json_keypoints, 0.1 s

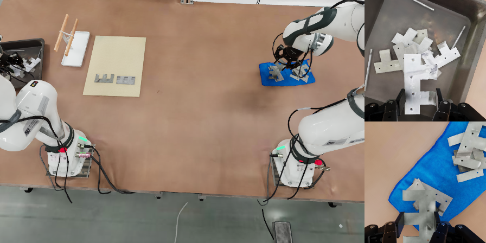R 454 -498 86, 2 15 -99, -67 -73 -12, 51. L 362 856 83, 22 0 -98, 52 -84 12, 52. Camera -285 1 1067, 37 0 -93, 4 -100 2
{"right": {"points": [451.4, -516.0, 204.2, 477.9, -472.2, 90.0, 429.8, -524.1, 81.2]}, "left": {"points": [336.2, 856.5, 200.6, 380.9, 826.1, 87.6, 343.5, 886.5, 79.2]}}

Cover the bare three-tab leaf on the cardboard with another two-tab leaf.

{"right": {"points": [440.4, -514.5, 211.5, 459.0, -479.9, 95.2, 423.3, -517.7, 90.0]}, "left": {"points": [334.6, 856.2, 207.8, 373.3, 834.7, 93.3, 346.6, 878.5, 87.7]}}
